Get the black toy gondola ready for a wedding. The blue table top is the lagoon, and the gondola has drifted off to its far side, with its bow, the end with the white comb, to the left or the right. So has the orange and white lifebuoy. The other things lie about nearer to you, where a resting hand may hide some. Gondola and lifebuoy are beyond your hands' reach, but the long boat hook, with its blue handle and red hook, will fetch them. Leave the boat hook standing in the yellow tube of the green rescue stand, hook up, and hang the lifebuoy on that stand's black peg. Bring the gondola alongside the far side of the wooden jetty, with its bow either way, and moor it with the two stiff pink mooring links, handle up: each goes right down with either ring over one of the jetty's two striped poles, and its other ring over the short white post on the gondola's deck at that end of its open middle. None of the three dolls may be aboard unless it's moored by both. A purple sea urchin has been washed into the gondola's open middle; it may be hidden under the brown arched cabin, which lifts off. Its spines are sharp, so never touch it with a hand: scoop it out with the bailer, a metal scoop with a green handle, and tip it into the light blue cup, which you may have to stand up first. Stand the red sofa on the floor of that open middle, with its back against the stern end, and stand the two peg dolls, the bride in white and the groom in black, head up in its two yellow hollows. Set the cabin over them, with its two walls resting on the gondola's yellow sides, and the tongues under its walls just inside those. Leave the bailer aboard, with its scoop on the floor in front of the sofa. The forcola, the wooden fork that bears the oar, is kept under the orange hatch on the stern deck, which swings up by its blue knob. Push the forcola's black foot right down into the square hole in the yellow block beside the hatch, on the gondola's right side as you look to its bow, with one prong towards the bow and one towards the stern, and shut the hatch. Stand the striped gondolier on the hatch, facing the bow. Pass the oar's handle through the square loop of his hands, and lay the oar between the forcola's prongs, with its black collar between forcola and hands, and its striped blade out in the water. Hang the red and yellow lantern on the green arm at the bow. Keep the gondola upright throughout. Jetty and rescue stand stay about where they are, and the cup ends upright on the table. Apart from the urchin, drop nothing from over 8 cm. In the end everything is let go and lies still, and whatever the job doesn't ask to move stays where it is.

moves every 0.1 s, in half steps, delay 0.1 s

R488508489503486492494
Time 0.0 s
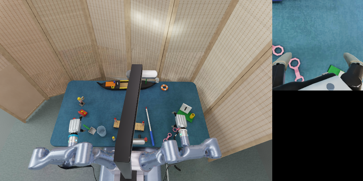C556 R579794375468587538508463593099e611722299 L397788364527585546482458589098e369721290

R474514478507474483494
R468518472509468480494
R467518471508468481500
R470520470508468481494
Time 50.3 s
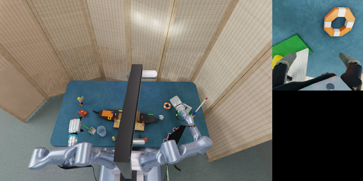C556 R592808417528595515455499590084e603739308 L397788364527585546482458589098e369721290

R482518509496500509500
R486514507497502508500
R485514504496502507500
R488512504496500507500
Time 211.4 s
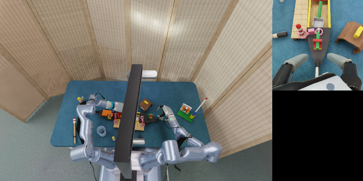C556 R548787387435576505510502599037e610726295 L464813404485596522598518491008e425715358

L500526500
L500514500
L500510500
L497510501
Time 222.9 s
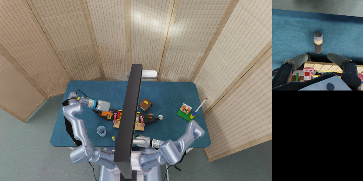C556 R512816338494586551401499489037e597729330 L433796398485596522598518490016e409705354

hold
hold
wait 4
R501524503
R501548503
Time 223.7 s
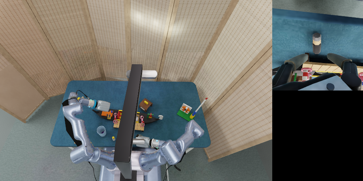C556 R511817338494586551401500488037e596731330 L433796398485596522598517490016e409705354

R500552500
R498544499
R498534499
R498528499
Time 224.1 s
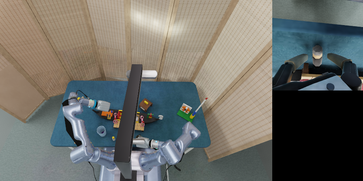C556 R512827339494586551401500488037e593737330 L433796398485596522598517490016e409705354

R499514497502500501495
R499504497502500501495
hold
hold
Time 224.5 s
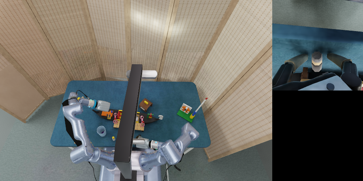C556 R511829339494586551401500488036e592740329 L433796398485596522598517490016e409705354

hold
hold
R500500500500500500467
R500500500500500500467
R500500500500500500487
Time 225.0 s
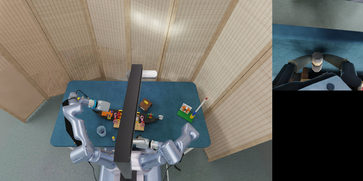C556 R511829339494586551401500488017e592740329 L433796398485596522598517490016e409705354

R500500500500500500487
R500500500500500500487
R502486501
R500472500
R501452503
R502440504
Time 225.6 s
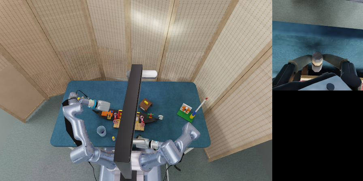C556 R511826338493586551401499488017e593737329 L433796398485596522598517490016e409705354

R504460505
R504488505
R503502502
R501500503
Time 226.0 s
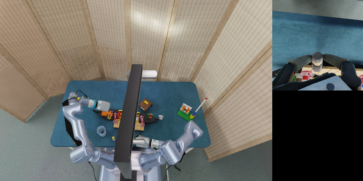C556 R511819339493586551401499488017e595732330 L433796398485596522598517490016e409705354

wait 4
R488486514488508504490
R477472523477516509490
R467462531475518512490
R469464528473518511490
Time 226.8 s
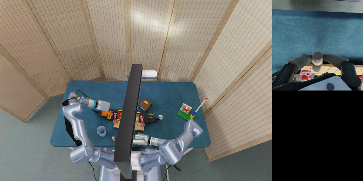C556 R508816342493590542400494496017e594730332 L433796398485596522598517490016e409705354

R469464528473518511490
R471464529473518511490
R471464529473518511490
R469464528473518511490
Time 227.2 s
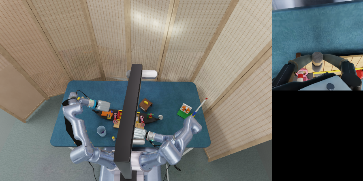C556 R502809347490596524401487511017e592725336 L433796398485596522598517490016e409705354

R468464529473520511490
R467464531471520512490
R468468534469520513490
R467472538472518513490
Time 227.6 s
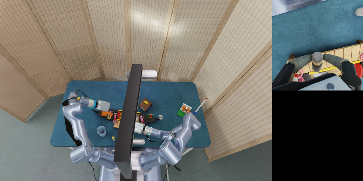C556 R496802353483598505406483528017e590721339 L433796398485596522598517490016e409705354

R468478541473518511490
R471480543474518509490
R472486546474518509490
R470490548474518509490
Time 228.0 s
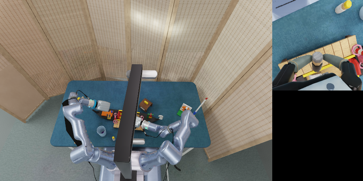C556 R489798361475596488412483544017e586718343 L433796398485596522598517490016e409705354

R470498548476518510490
R470500548476516510490
R472506553473516511490
R468508558473516511490
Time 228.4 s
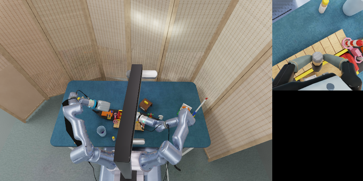C556 R484797371465590474420486559017e582719346 L433796398485596522598517490016e409705354

R467512560476516510490
R465510559476516510490
R468510558473518511490
R468510558473516511490
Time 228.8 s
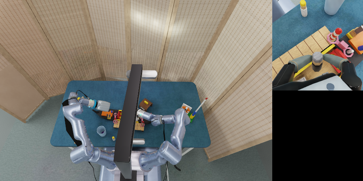C556 R478799384453580463430492571017e576724348 L433796398485596522598517490016e409705354

R468512558474516509490
R469514556478514507490
R479508532487508506490
R484516523493504500490
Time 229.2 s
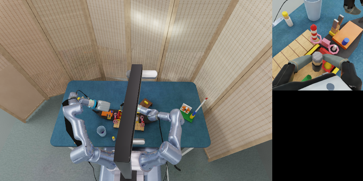C556 R472800396442569456439501580017e569729350 L433796398485596522598517490016e409705354

R482520524487508501490
R481522525490506501490
R488512511
R493516503501498496490
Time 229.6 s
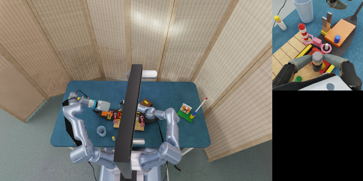C556 R469803401439564453444506583017e562730352 L433796398485596522598517490016e409705354

R493518503
R493520500498500496490
R494518498
R493514500
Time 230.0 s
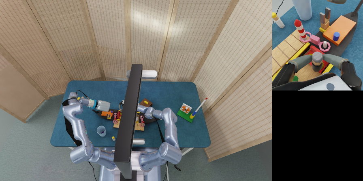C556 R468806402440565453444508583017e558730352 L433796398485596522598517490016e409705354

R494514501498500499490
R494514498
R496512499499500497490
R497508498
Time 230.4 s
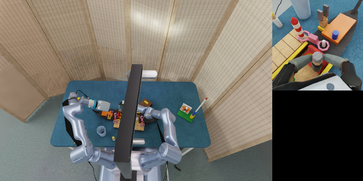C556 R467808402440565453445509583017e556731353 L433796398485596522598517490016e409705354

R497502498
hold
hold
hold
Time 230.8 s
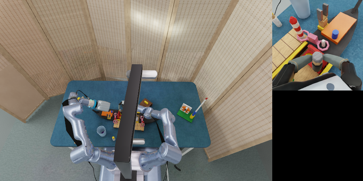C556 R467809402441565453445509583017e555731352 L433796398485596522598517490017e409705354

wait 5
R500508500
R500514500499500497490
R501518498500500493490
R498516499500498493490
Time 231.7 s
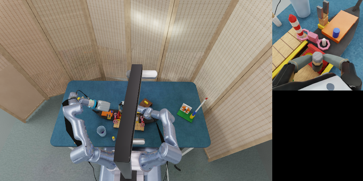C556 R467811402442566453445511583017e554732352 L433796398485596522598517490017e409705354

R496508502
R498508506
R501506503
R501506496
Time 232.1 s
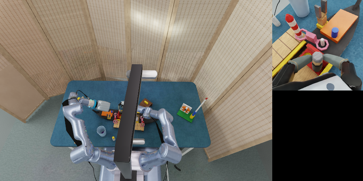C556 R466812403442566452445512583017e552732353 L433796398485596522598517490017e409705354

R501506491
R500506493
R499506497
R499506502
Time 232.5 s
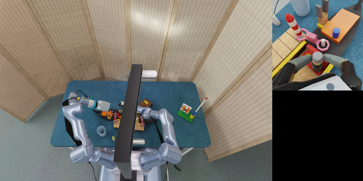C556 R465812402443567452445511582017e552732352 L433796398485596522598517490017e409705354

R499504504
R499504504
R499502502503500507490
R498502499504500512490
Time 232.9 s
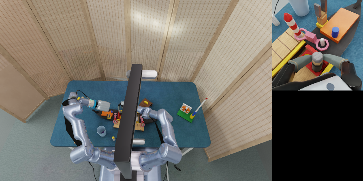C556 R465813402442566452445512583017e551733352 L433796398485596522598517490017e409705354

R507506497502500516490
R509508497501500517490
R511510498502498518490
R507508497502498511490
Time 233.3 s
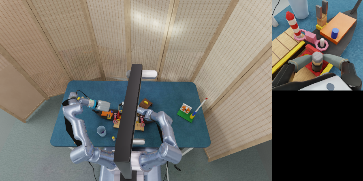C556 R466813402434559453445505583017e551738350 L433796398485596522598517490017e409705354

R503506495
R501506496
R502506497
R502506497
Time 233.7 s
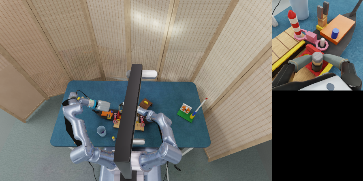C556 R467813402432557454444501583017e551741349 L433796398485596522598517490017e409705354

R502506497
R502506497
R502506497
R502506497
R501504498
R501504498
R501504498
R501504498
R501504498501500498530
R501504498501500498530
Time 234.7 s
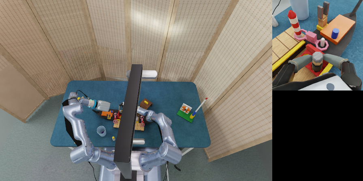C556 R467813402433557454444501583018e551741349 L433796398485596522598517490017e409705354

R501504498498500499520
R498492503499500502505
R497490505
R494488506
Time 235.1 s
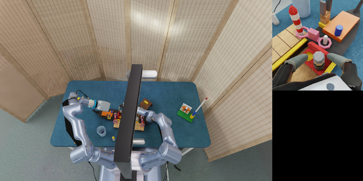C556 R467816401434558453444503583037e551741349 L433796398485596522598517490017e409705353

R496488507
R502474511 L504502469501502498507
R509460516 L508502441499504497507
R508460520 L507500447497500498506
R514454522 L506500451498500499507
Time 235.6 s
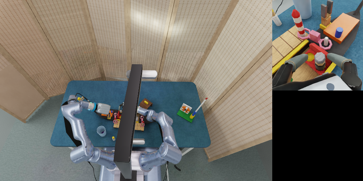C556 R468813401435558452443504582037e553738350 L434797391487596523598516488020e409701353

R521446519 L510504439500504500507
R525440524 L510504435498504499505
R544450517 L509506436498502499507
R558458507 L510506432498502499507
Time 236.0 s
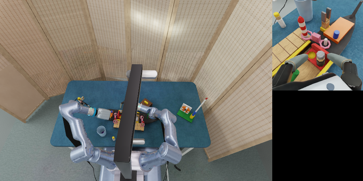C556 R473805403434558452443504582037e558731352 L437797380489596524598515486024e408695351

R566464506 L509508429497504498505
R567466501 L509506433497504498507
R569466498 L507508432498502499507
R569466501 L507508435498502499505
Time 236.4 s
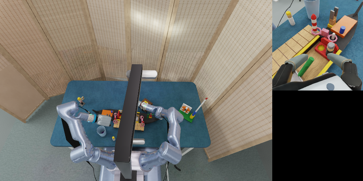C556 R486800402434558452443504582037e568724351 L439799366491597524598513483030e406693350

R569464501 L507508435497502501507
R570466499 L507508435498504499507
R569468498 L509508433497504498505
R569466498 L502504461
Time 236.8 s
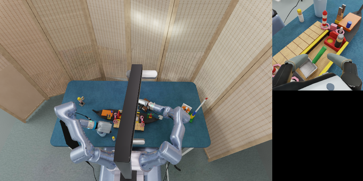C556 R500796400434558452443504582037e576718349 L441800354493597524597512480034e404692348

R567466497 L500500486
R563468499
R540476501
R532478502
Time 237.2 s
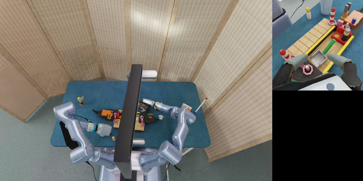C556 R512792399434558452444504583037e582714346 L441800350493597523597512479034e403692348

R529478503
R531478504
R524480504
R519482503
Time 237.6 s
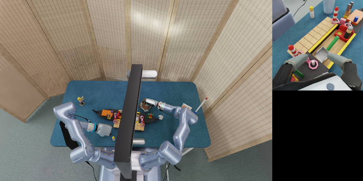C556 R518790398434558452444504582037e584712345 L441800350493597523597512480034e403692348

R517484504
R514484504
R513484506
R513484506
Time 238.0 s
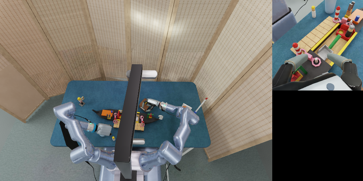C556 R521789397434558452444504582037e585711344 L441800350493597523597512480034e403692348

R513484506
R508484506
R504486505
R499488504
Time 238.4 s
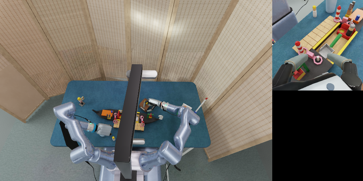C556 R524789397434558452444504583037e586711344 L441800350493597523597512480034e403692348

R498488506
R498488506
R498488506
R497488505
R497488505
R498488506
R497488508
R497488508
R498488506
R498488506
R498488506
R498488506 L524510485
R498488506 L549518470
R498490506 L559520465
R497494505 L553530471
